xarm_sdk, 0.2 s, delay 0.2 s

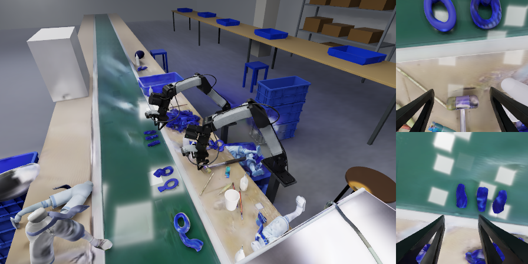R 546 -226 127, 40 6 -92, 15 -99 0, 57. L 419 130 74, 26 0 -97, -6 -100 -1, 93. Camera 727 929 878, -30 -76 -57, -93 37 -1
right.set_servo_cartesian([546.2, -225.8, 126.9, 179.9, -23.8, 8.9])
right.set_gripper_position(495)
left.set_servo_cartesian([418.9, 130.1, 74.0, -179.3, -15.1, -3.8])
left.set_gripper_position(808)

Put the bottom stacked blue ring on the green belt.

right.set_servo_cartesian([539.7, -223.7, 135.5, 180.2, -24.4, 8.3])
right.set_gripper_position(505)
left.set_servo_cartesian([317.3, 78.3, 87.3, -180.2, -18.2, 11.5])
left.set_gripper_position(813)
